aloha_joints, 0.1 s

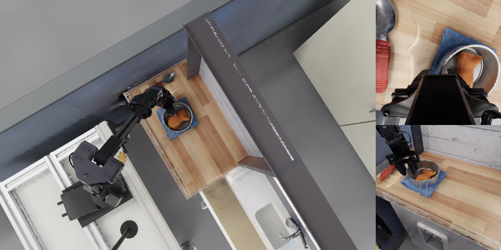R joints 36 18 21 -16 53 22, 266 172 32, 8 -18 -98, 42 -88 19, 26. Camera 278 20 956, 3 8 -100, 92 -39 0
[0.636, 0.322, 0.358, -0.276, 0.927, 0.389, 0.50]

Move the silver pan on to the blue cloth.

[0.636, 0.299, 0.350, -0.270, 0.941, 0.383, 0.52]
